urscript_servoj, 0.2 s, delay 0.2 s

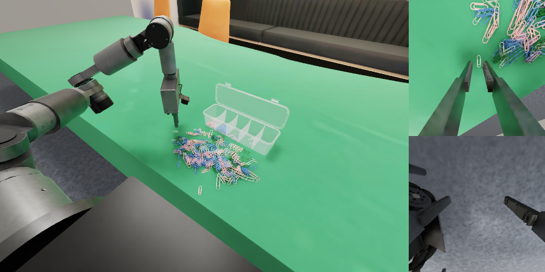R joints 68 -80 -88 -82 8 55 -5, 180 -379 -498, 10 -5 -99, 5 -100 6, 92. L joints -160 -49 143 -102 -79 115 -2, 501 419 43, 0 0 -100, -79 -62 -1, 18. Torso joints 344. Base. Head 35 42. Camera 130 32 447, 61 43 -67, 57 -82 0
servoj([1.1864, -1.4005, -1.5390, -1.4281, 0.1384, 0.9532, -0.0829]) # right
rq_move(0) # right
servoj([-2.7878, -0.8565, 2.4993, -1.7887, -1.3715, 2.0123, -0.0377]) # left
rq_move(206) # left
set_torso([0.344])
set_base([0.000, 0.000, 0.0000])
set_head([0.6112, 0.7316])

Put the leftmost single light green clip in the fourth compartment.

servoj([-2.7893, -0.8508, 2.5091, -1.7844, -1.3806, 2.0105, -0.0330]) # left
rq_move(205) # left
set_base([0.000, 0.000, 0.0013])
set_head([0.6095, 0.7312])
